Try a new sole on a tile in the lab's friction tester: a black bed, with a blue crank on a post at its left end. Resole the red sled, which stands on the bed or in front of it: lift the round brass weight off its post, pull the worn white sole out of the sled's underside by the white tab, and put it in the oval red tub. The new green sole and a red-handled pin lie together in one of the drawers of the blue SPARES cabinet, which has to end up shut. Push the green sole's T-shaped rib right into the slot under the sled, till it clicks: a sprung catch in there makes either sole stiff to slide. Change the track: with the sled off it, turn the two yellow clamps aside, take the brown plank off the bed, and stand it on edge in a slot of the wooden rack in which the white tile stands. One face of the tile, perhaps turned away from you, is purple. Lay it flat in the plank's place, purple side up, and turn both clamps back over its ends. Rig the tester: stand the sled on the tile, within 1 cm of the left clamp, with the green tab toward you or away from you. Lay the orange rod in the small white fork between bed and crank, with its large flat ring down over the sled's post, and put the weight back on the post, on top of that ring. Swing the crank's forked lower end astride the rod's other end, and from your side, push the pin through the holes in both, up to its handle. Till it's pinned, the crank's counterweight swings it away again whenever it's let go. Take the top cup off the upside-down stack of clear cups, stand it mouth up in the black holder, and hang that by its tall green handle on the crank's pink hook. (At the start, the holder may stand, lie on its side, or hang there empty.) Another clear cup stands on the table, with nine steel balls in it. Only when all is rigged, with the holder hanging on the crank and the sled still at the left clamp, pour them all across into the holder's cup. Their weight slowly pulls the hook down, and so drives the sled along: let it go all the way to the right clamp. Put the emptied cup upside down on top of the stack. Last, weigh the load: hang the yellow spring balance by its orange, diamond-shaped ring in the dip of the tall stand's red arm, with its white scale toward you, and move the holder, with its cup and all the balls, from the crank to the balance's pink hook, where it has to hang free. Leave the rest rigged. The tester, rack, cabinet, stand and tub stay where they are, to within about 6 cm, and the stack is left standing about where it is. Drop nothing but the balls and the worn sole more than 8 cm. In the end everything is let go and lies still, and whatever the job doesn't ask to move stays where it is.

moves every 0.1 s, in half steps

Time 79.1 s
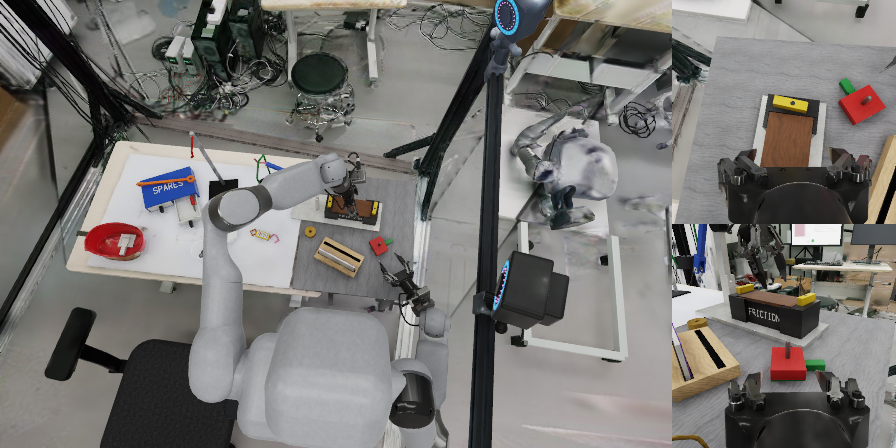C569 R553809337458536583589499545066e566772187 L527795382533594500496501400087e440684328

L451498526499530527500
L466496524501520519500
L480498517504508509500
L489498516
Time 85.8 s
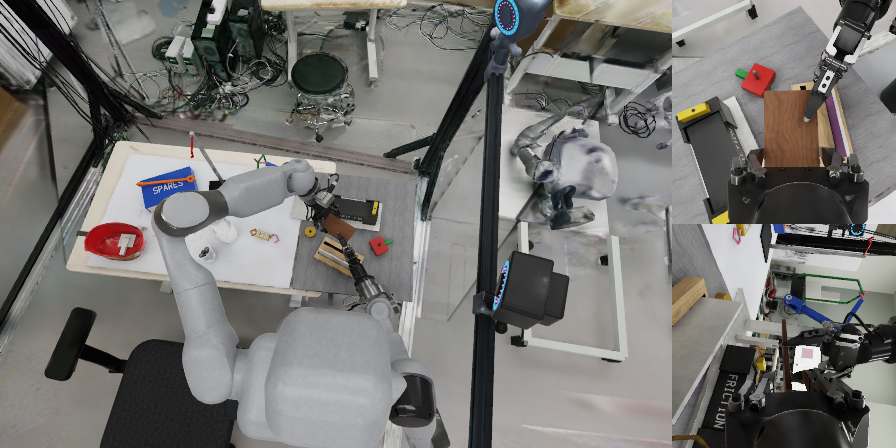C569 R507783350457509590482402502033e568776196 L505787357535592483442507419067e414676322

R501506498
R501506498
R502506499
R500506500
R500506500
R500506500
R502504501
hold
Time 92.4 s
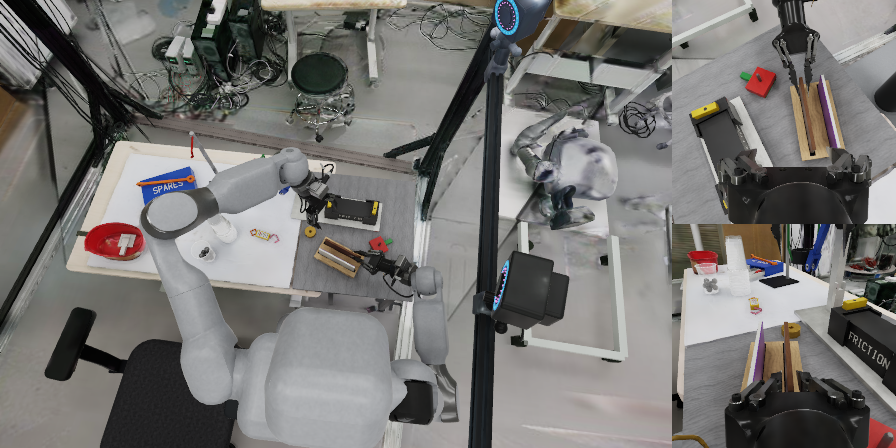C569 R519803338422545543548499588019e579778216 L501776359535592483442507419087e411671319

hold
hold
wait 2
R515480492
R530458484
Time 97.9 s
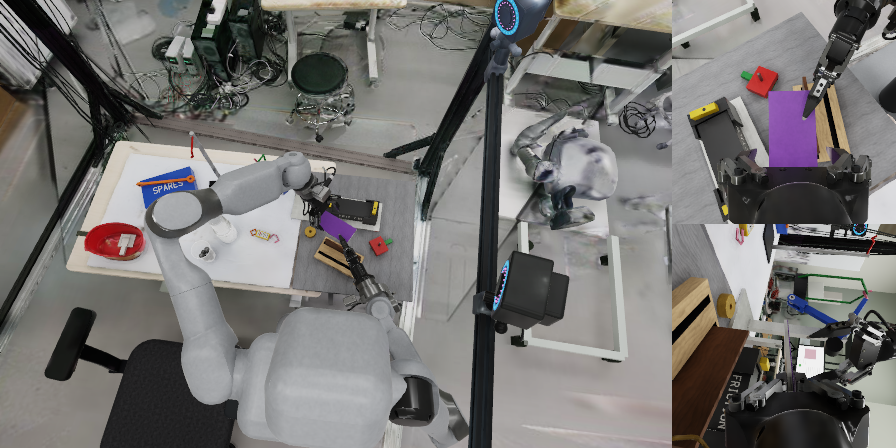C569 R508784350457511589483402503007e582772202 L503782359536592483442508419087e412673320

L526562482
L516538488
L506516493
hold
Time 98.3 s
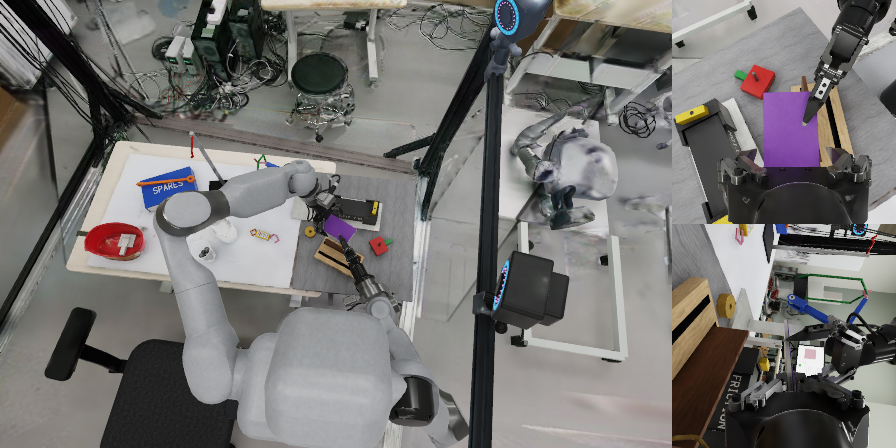C569 R508784350457511589483402503007e582772202 L506788356536592482442507419087e415677322

hold
L500500500502500501460
L500500500502500501460
L501500496500500500460
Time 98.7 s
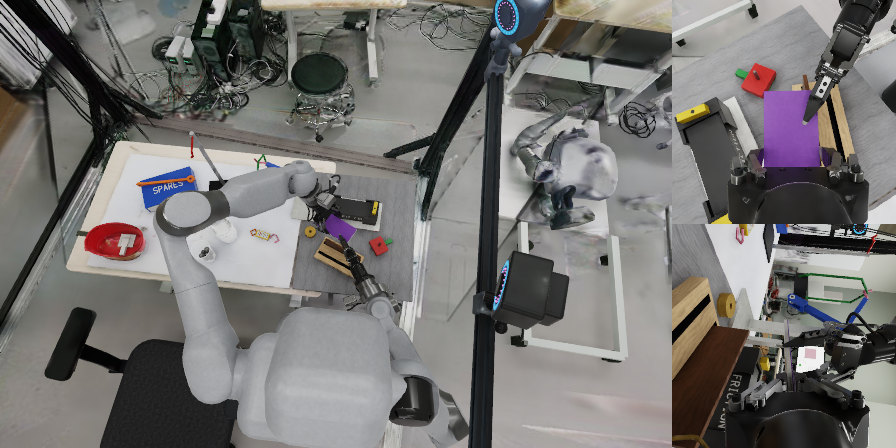C569 R508784350457511590483402504007e582772202 L506788357535592483442507419067e415677322

L501498498500500500460
L501498498500500500460
L501498498500500500460
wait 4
R501500498500500500527
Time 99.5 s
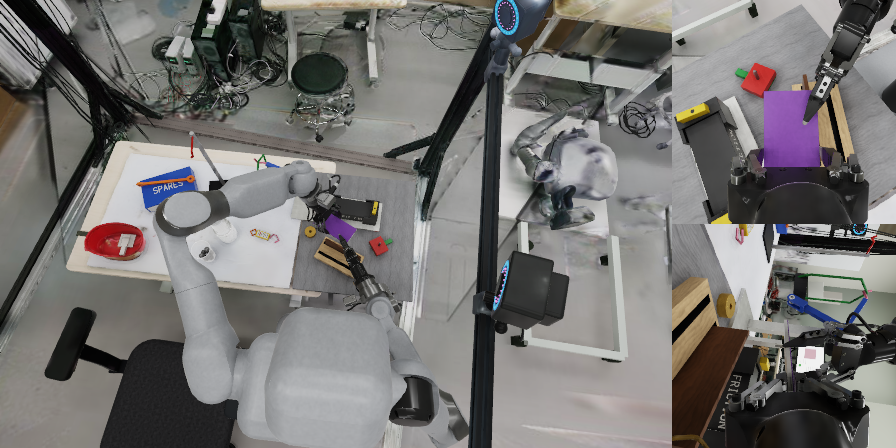C569 R508784350457511589483402503008e582772202 L506788357535592483442507419067e415676322

R501500498500500500527
R500500500500500500522
R500502500498500499506
hold
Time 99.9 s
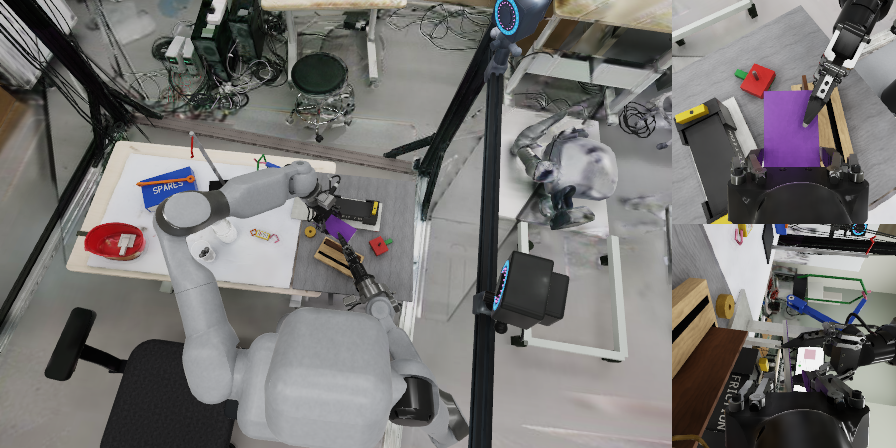C569 R507784350456511589483402503032e582772202 L506788356535592483442507419067e415676322

hold
R502504499
R513502477 L493502523
R524498453 L487506546500498500490
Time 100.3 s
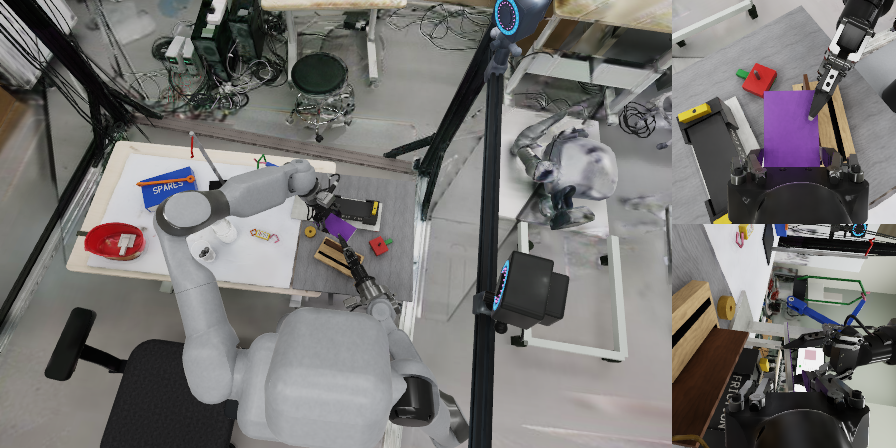C569 R508784347456511589483402504032e582771200 L505788359536592483442508419067e417677322

R529498448491508524500 L513512572499476510490
R525500455484514548500 L545514582499460516490
R521506464480516555500 L572510583501454519490
R520510473480516555500 L573510587502450521490
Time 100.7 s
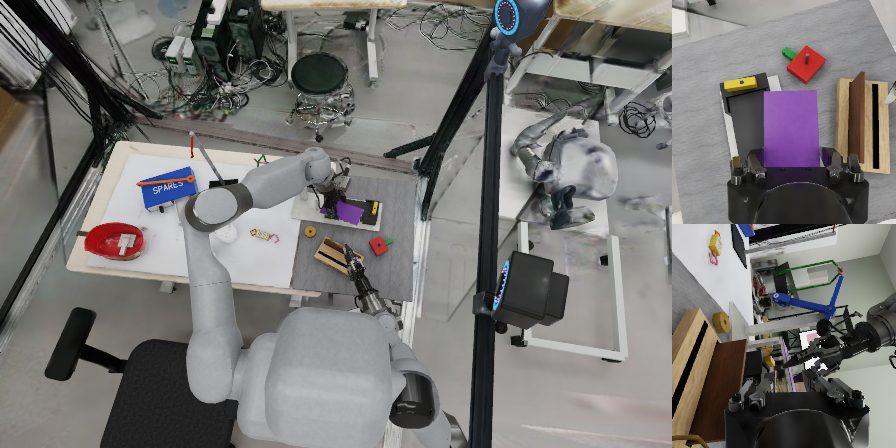C569 R512784339461508592516402515032e579766188 L514790375528596492467502406067e430680326

R518508474480516555500 L560522573501460517490
R518510474480516555500 L549532556501470513490
R518508474480516557500 L520544531500482506490
R517508476480516555500 L509546511e515544506
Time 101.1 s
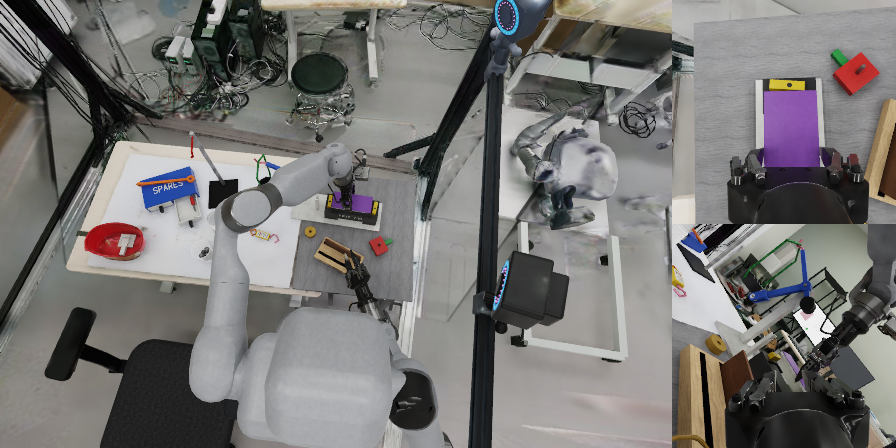C569 R515785334468507595556421524032e570764179 L522796384522598498484501401068e446687328

R517508476481516553500 L498532501e499532504
R517508476481516551500 L499512498
R514506481485512539500
R510504486490508528500e499488487
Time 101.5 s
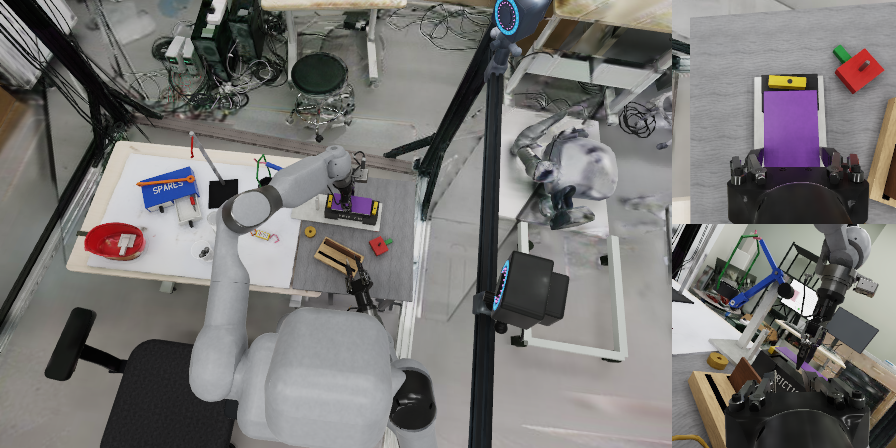C569 R518785330475508596580446525032e563761172 L522798384522597497484501401068e445690329

R506502493496504515500e511494497
R501504496
R501504498
R501504498
R501504498
R501504498
hold
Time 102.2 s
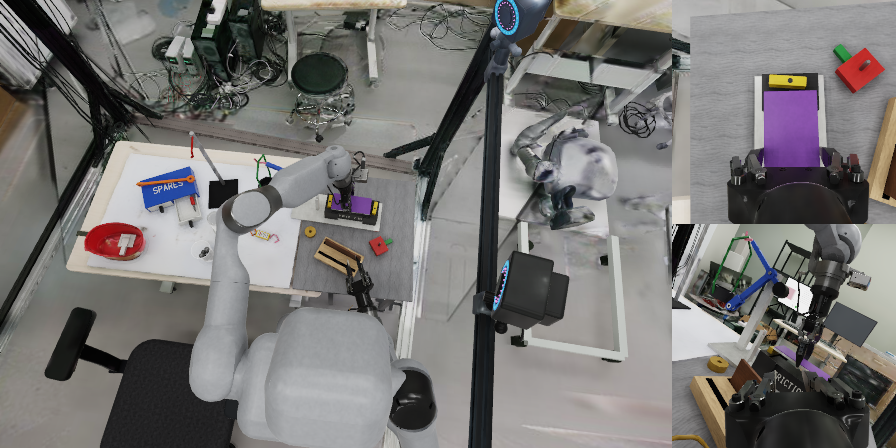C569 R518785329476508597583450525032e564760172 L522798384522597497484501401068e445690329

hold
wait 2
L502512501
L502522499
L502528499
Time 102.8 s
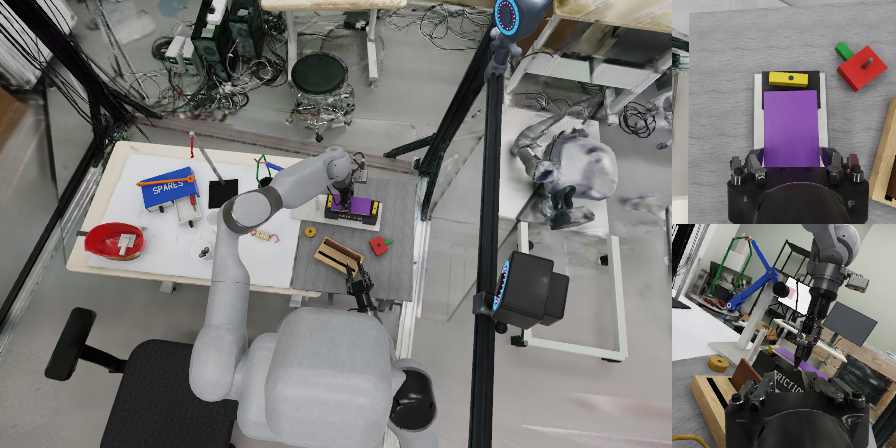C569 R518785329476509597583450525032e564760172 L522801384522597497485501401068e445691329

L505528497499502498490
L506518500
L506512500
L506508500
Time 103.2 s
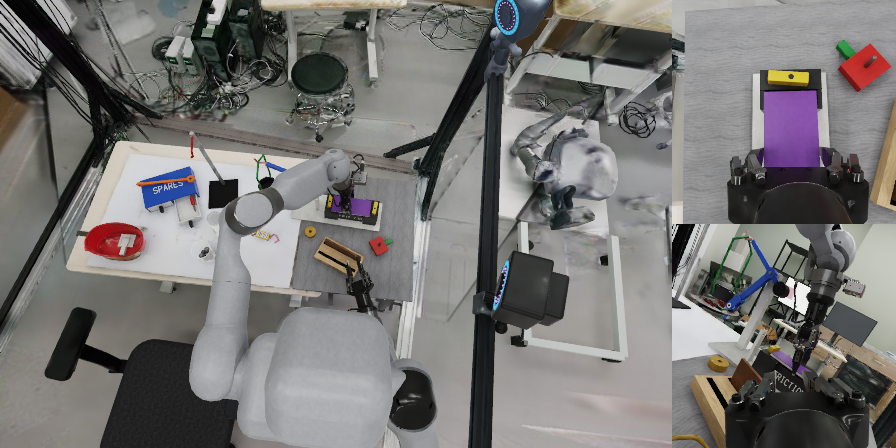C569 R518785329476509597583450525032e564760172 L522803384523597497484500401068e446694329

L505512497
L503510497e498516501
L503510497e498516501
L501508498
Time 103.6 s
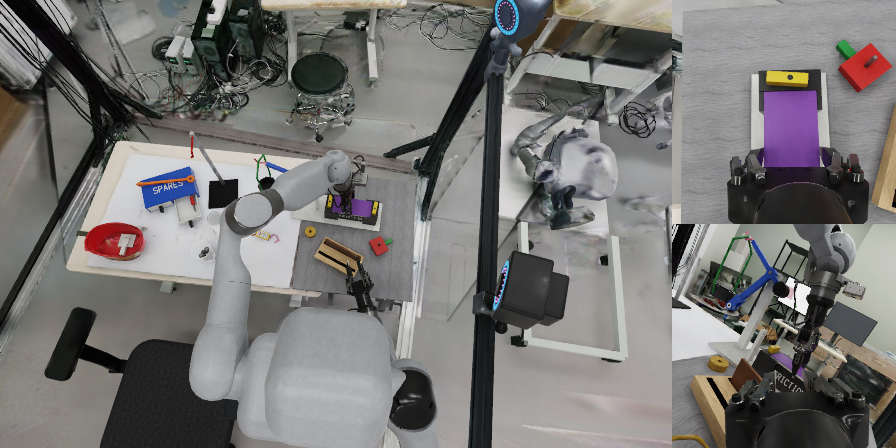C569 R518785329476509597583450525032e564760172 L523805384523597497484501401068e445695329

hold
hold
hold
L500502500500500500514
L500502500500500500513
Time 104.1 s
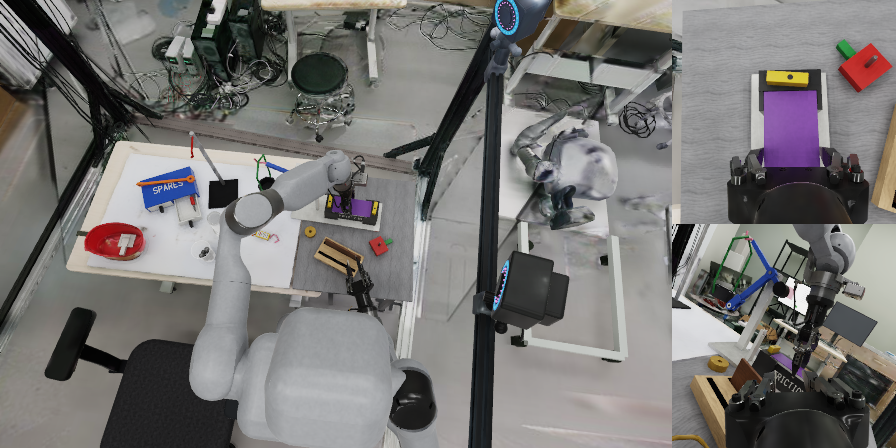C569 R518785329476509597583450525032e564760172 L523805384523597497484500401072e445696329

L500502500500500500512
hold
hold
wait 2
L505480497501492496500
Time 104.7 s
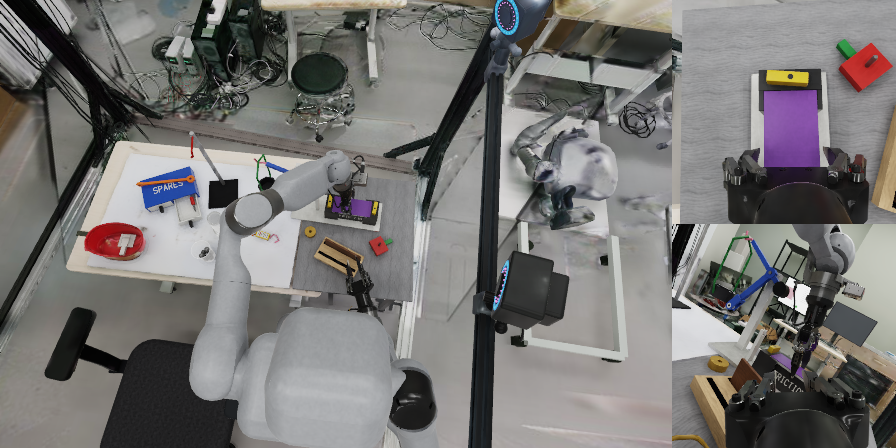C569 R518785329476509597583450525032e564760172 L523805384524597497485501401080e444696329

L510460495503482490500
L520458489506466479500
L530468484510454472500
L525484472505462474500
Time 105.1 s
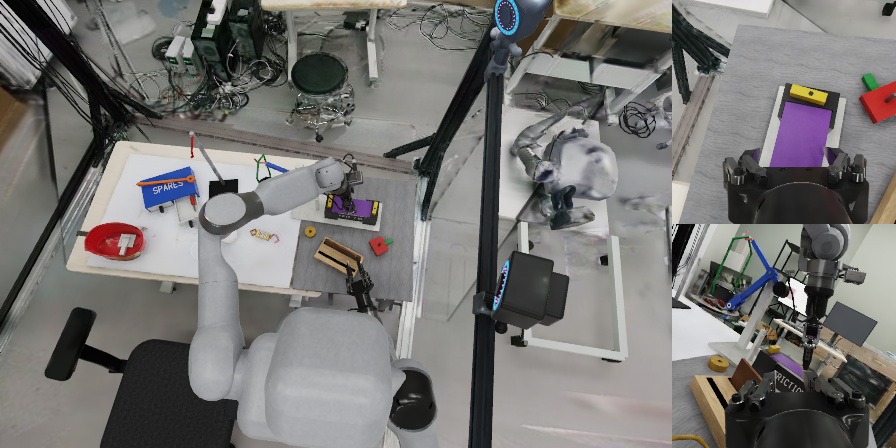C569 R518785329476509597583450525032e564760172 L526798385536593512513508401080e430696329

L526490466502474480500e448506491
L516494480501486488500e480488496
L501496490
L499496498
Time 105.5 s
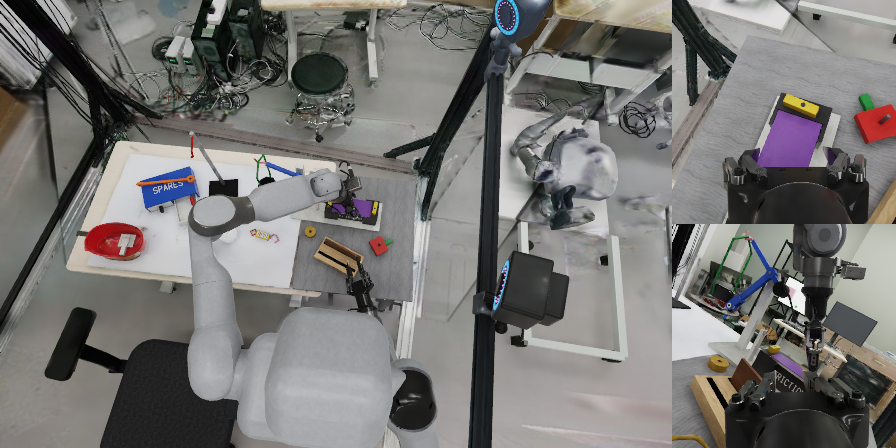C569 R518785329476509597583450525032e564760172 L529797382541590516522507403080e424696328

L501496498
hold
hold
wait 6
L509502498502492494460
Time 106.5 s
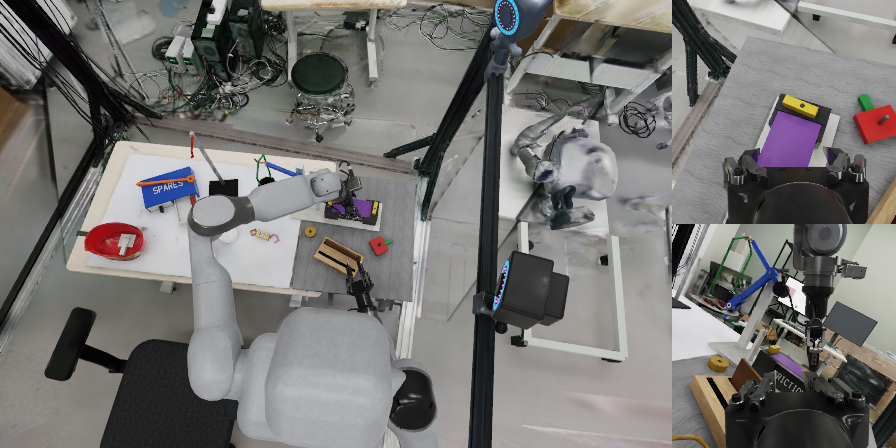C569 R518785329476509597583450525032e564760172 L529797382542589517524508403075e424697327

L518504495504482487460
L528512483502472478460
L538516476504466470460e473532492
L541518472505464468461e483528495
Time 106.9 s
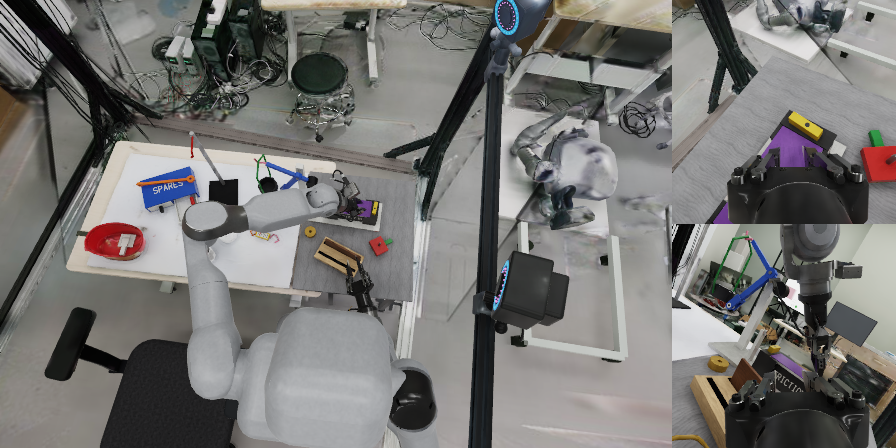C569 R518785329476509597583450525032e564760172 L535797383551581530543506410027e418703326

L533520472505466474474
L527516477504472478492
L526514476501480482500
L521508483500490492500
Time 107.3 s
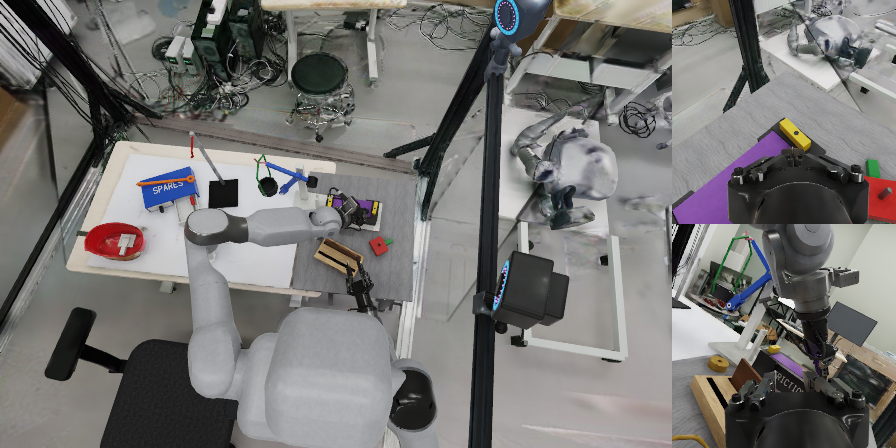C569 R518785329476509597583450525032e564760172 L540799380555571545562502422000e417712325

L521506485499496498500e519504506
L529500487498492499500e527502508
L526500491500488500500
L529498492501486498500
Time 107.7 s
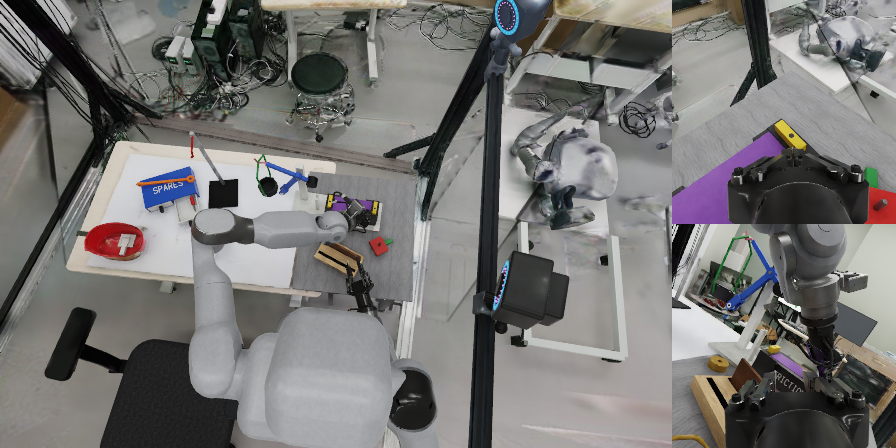C569 R518785329476509597583450525032e564760172 L543800380550571549569502427000e421713326

L534500489499486498500
L538498492499488498500
L531498501501490498500
L517498505501494498500
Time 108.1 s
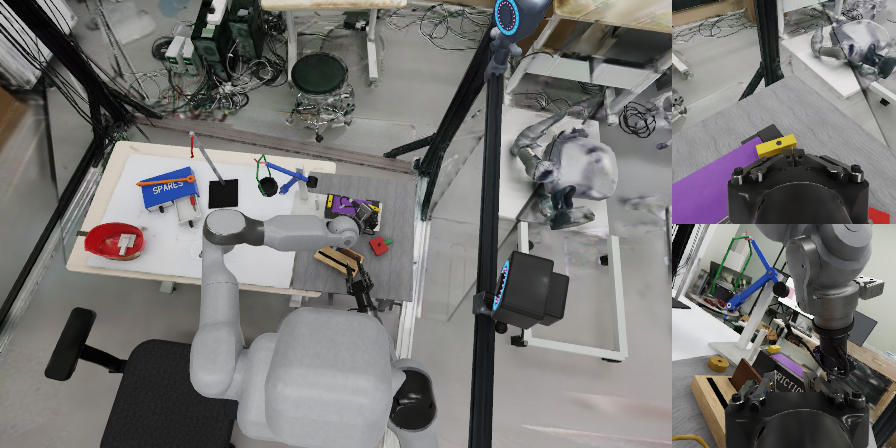C569 R518785329476509597583450525032e564760172 L548800378547571553574501433000e427716327

L508500502
hold
hold
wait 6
L503500503
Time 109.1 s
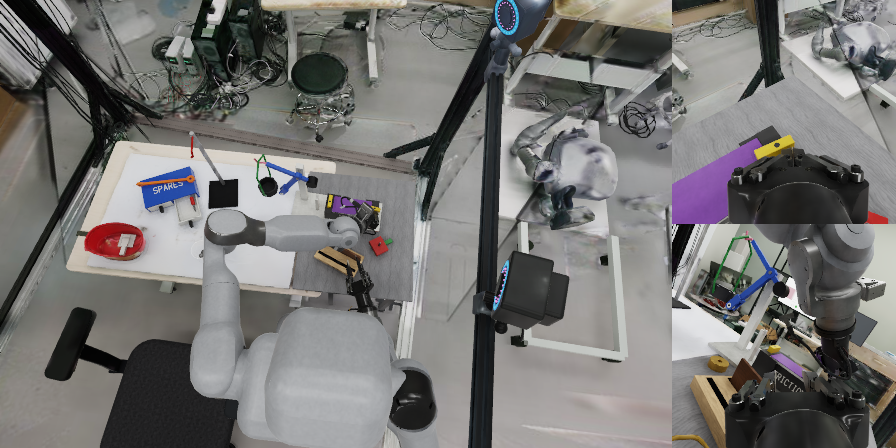C569 R518785329476509597583450525032e564760172 L548800379547571553575501433000e427717327

L505500505
L503500505
hold
hold
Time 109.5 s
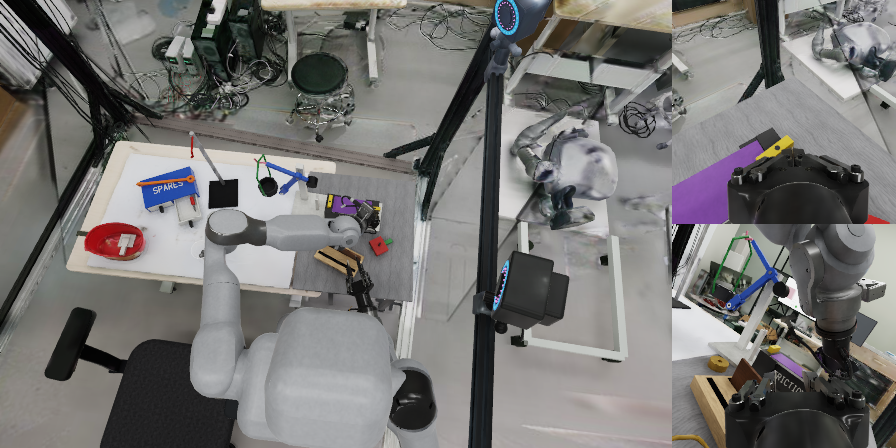C569 R518785329476509597583450525032e564760172 L549800380547571553575501434000e427717327

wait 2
L478496490500496500500
L456494479502492501500
L435498486502482499500
L428504496501474496500
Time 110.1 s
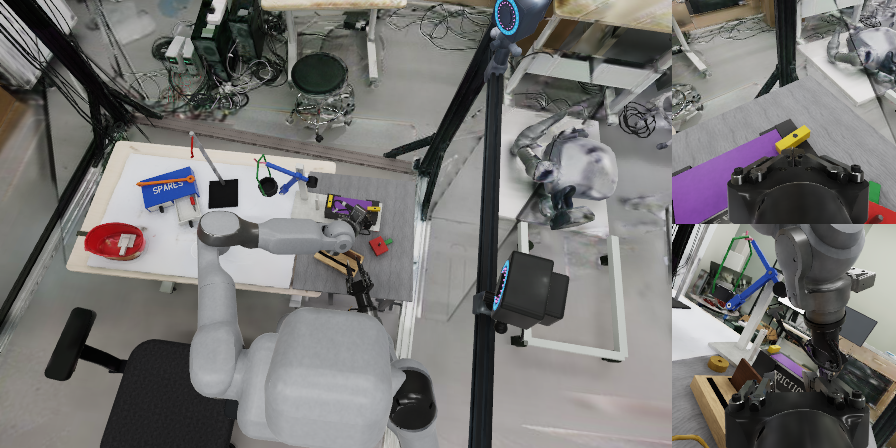C569 R518785329476509597583450525032e564760172 L539798380541569560581502442000e422717325

L422506503501472498500
L421504507502472499500
L423504507503470497500
L424506505503470497500
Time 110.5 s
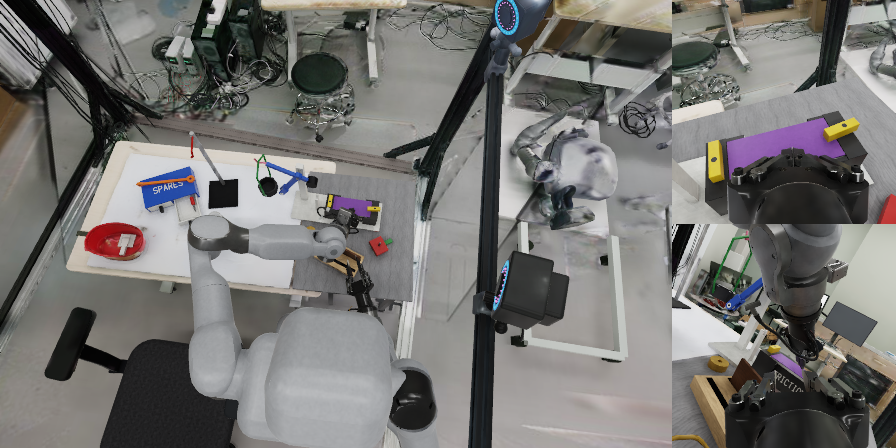C569 R518785329476509597583450525032e564760172 L523799383528566569592502461000e415720323

L424506505503470497500
L423504507503470497500
L432504505501474498500
L443504504501480498500
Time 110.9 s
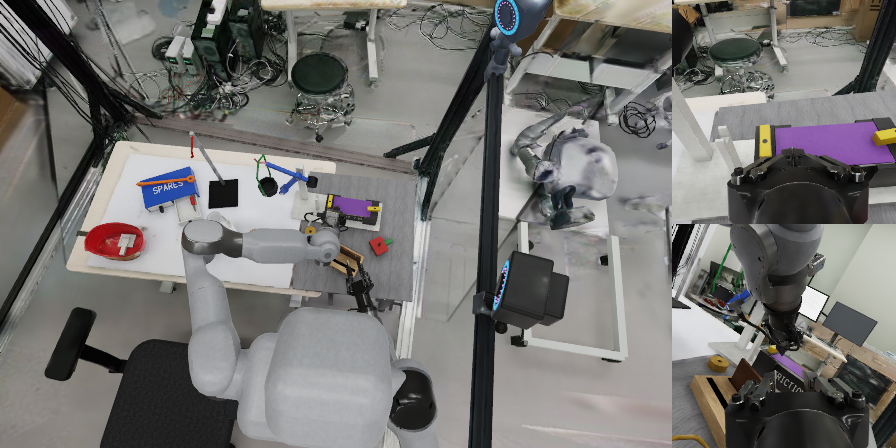C569 R518785329476509597583450525032e564760172 L508799386514564575598501480000e410722321

L462504502501490498500
L471504498
L477502493500506500500
L477502493500512500500
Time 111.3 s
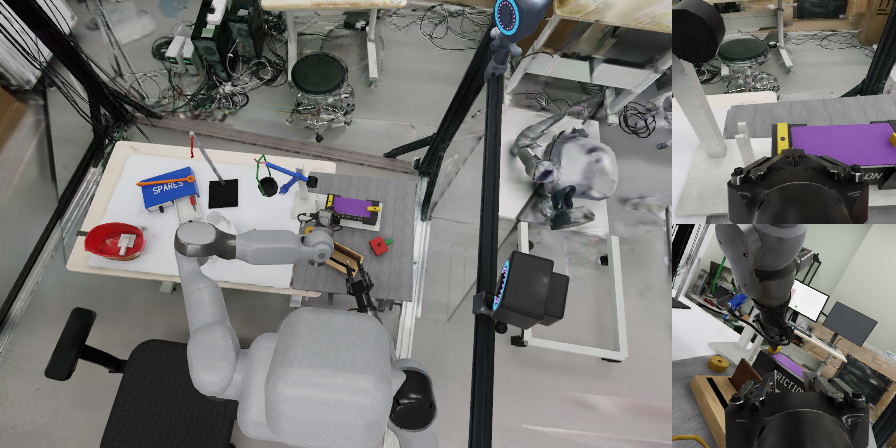C569 R518785329476509597583450525032e564760172 L503799386515563576598500480000e406722319

L471504498499514502500
L469502506499512502500
L474500511499510502500
L475500516499510502500
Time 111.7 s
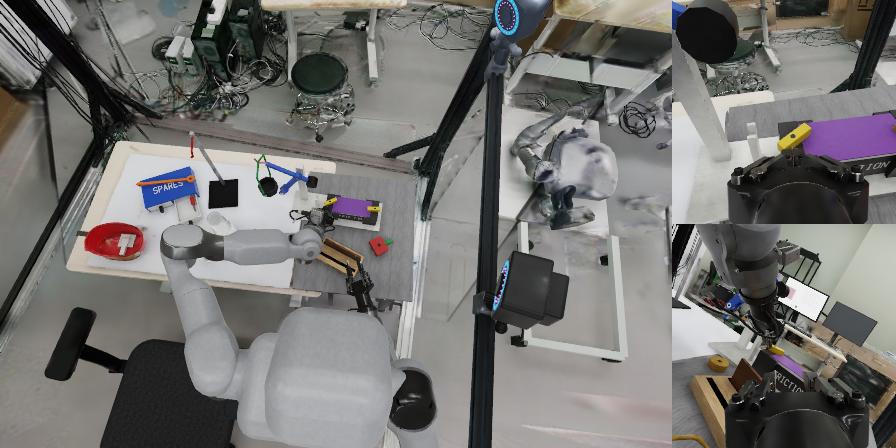C569 R518785329476509597583450525032e564760172 L500799386522564574596500472000e399719316

L484498512
L485498510
L492498506
L493498504
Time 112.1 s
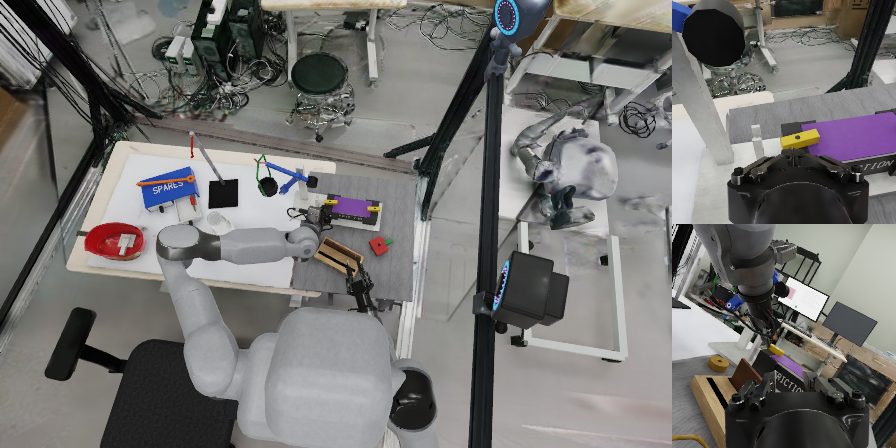C569 R518785329476509597583450525032e564760172 L498799388524564573595500469000e397718315

L493498504
L495498505
L495498503
L495498503
L495498503
L495498503
L495498503
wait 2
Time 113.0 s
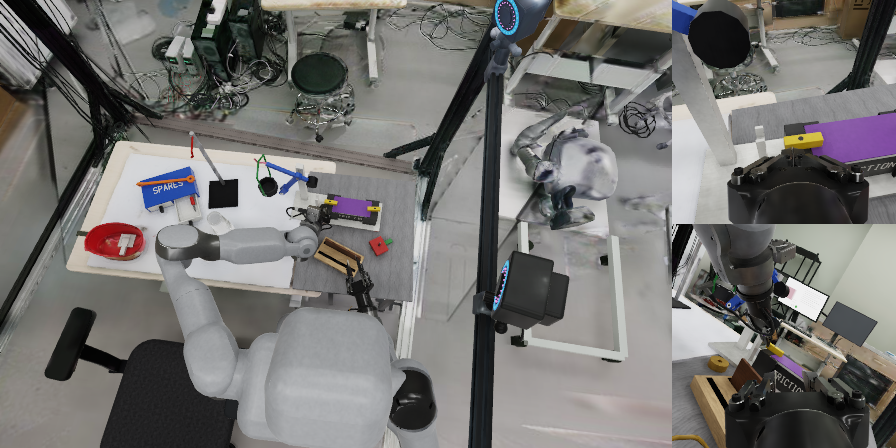C569 R518785329476509597583450525032e564760172 L498799388523564573595501469000e397717315

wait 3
L499476489500500500528
L496450478500500500528
L529448458501526498523
L560460444499550498506
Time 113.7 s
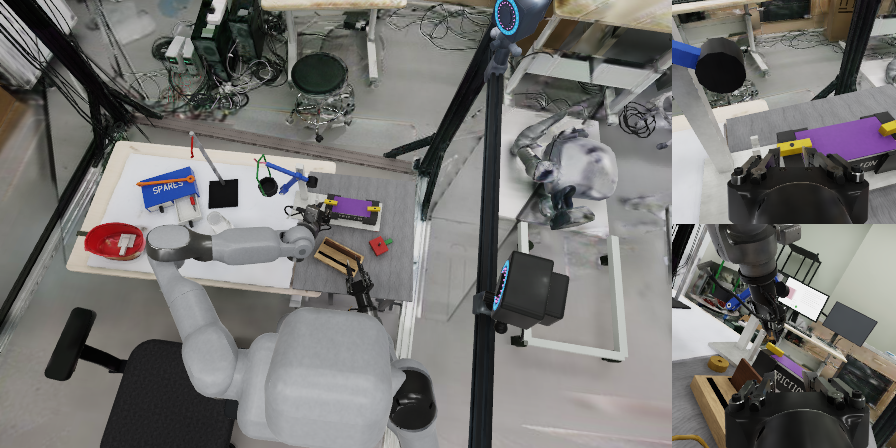C569 R518785329476509597583450525032e564760172 L501791383532564570591501459027e393713314

L565484442498558501500
L569496447500562500500
L569508447500564500500
L561512455499560502500
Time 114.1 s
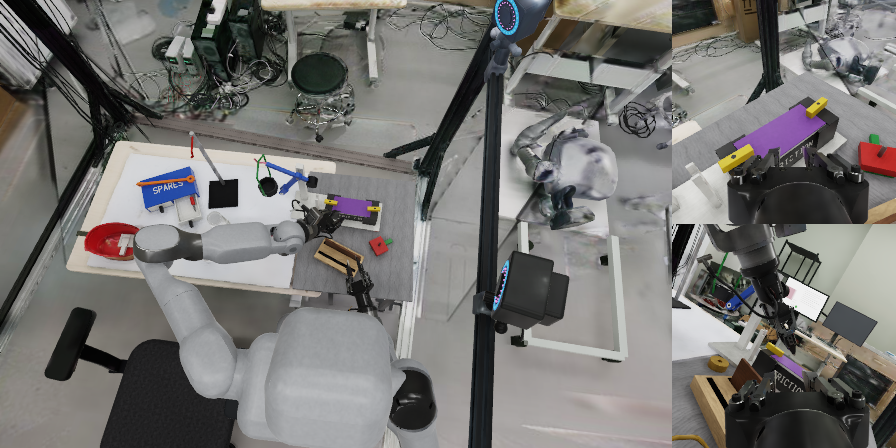C569 R518785329476509597583450525032e564760172 L516790371560564549563500423027e390707312

L565516456499560502500
L570520453499562502500
L566530450499562502500
L566536450500562500500
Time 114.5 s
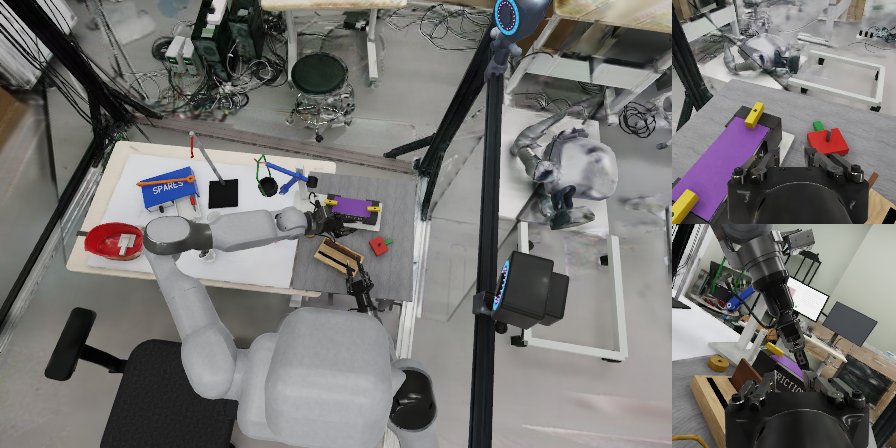C569 R518785329476509597583450525032e564760172 L530794360575564517522500402027e397705317

L564546452500560500500
L563550454499558502500
L548546462499544502500
L537536473499532502500
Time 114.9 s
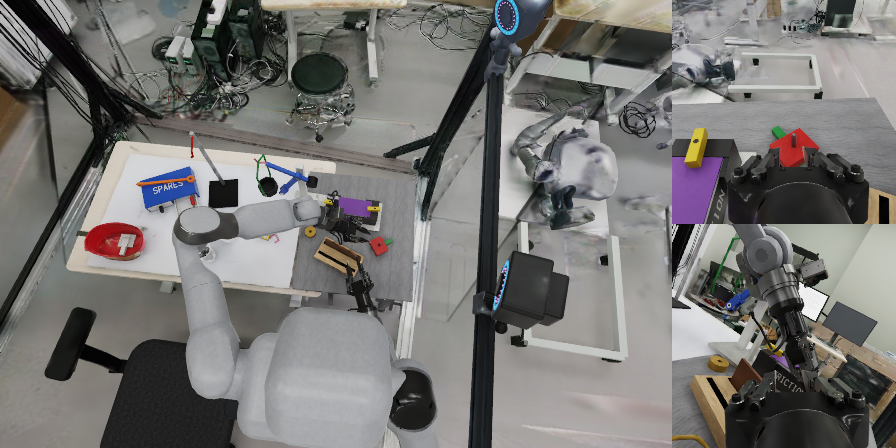C569 R518785329476509597583450525032e564760172 L540802350576564489485500401027e412707324

L516522486499516502500
L510510495
L502506494
L502504494
